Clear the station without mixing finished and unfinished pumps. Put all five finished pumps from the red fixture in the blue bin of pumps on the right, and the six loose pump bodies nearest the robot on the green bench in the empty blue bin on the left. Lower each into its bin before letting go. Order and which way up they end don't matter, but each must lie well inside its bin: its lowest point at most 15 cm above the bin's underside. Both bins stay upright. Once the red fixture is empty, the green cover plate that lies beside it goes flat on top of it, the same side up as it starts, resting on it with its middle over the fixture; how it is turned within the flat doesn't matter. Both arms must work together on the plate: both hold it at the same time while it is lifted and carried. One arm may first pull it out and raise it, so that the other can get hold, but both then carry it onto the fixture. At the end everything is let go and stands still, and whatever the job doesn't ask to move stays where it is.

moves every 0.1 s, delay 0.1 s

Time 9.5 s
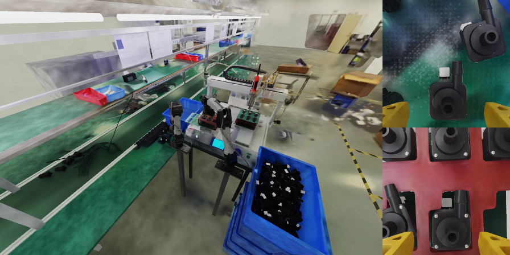C540 R545690511525589537586497449050 L458743513488592537594499535059

R502508496 L499517498499496500500
R501505495 L498516499
R501501495 L499514498
R500499496 L499512498
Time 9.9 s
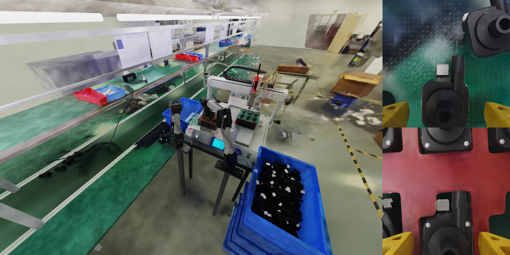C540 R546694511525590537586497449050 L458747513487592536593499537059

R500502496 L499511498
R500504496 L499511499
R500507496 L499511499
R500507495 L499509499
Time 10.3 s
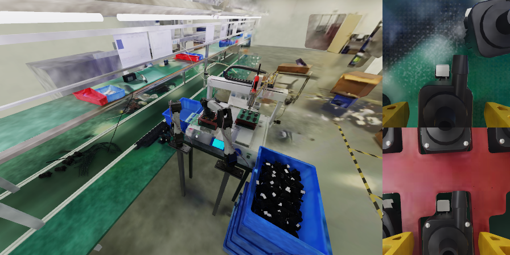C540 R546694511525589539586498449050 L458751513487592536593499538059

R500507495 L500506499
R500507496 L499503499
R499506496 L499502500
R499506496 L499502500
